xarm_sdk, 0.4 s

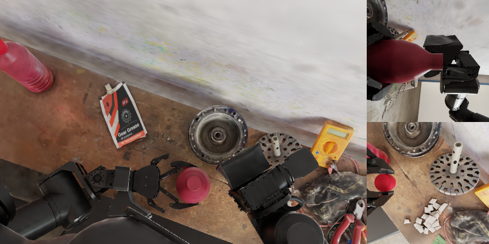R 246 -95 116, -3 1 -100, -52 -85 1, 31. L 204 7 145, 43 -91 0, -91 -43 0, 70. Camera 166 21 982, 18 10 -98, 48 -88 0
right.set_servo_cartesian([246.2, -94.9, 115.9, 179.7, 1.8, -31.5])
right.set_gripper_position(251)
left.set_servo_cartesian([203.6, 7.5, 145.0, 153.0, -89.9, -37.8])
left.set_gripper_position(570)

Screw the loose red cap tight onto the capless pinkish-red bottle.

right.set_servo_cartesian([261.6, -97.1, 215.4, 180.3, 0.4, 0.0])
right.set_gripper_position(0)
left.set_servo_cartesian([203.6, 7.5, 145.0, 177.0, -89.9, -61.9])
left.set_gripper_position(236)
